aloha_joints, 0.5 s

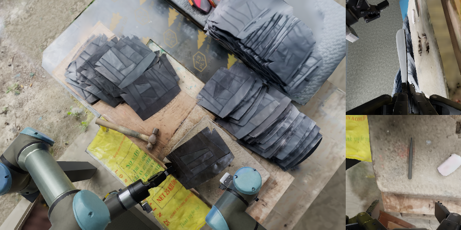R joints 83 -89 123 -116 -111 93, 398 -396 125, -17 -33 -93, 98 -16 -12, 87. L joints -4 -33 122 -261 -20 -90, 352 -104 105, 91 -40 -5, 1 15 -99, 6. Camera 377 -98 1136, 16 10 -98, 55 -84 0
[-0.070, -0.574, 2.136, -4.561, -0.345, -1.563, 0.06, 1.445, -1.557, 2.143, -2.029, -1.931, 1.618, 0.99]

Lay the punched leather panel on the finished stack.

[0.071, -0.619, 2.075, -4.428, -0.476, -1.633, 0.00, 1.444, -1.557, 2.142, -2.030, -1.931, 1.618, 1.00]
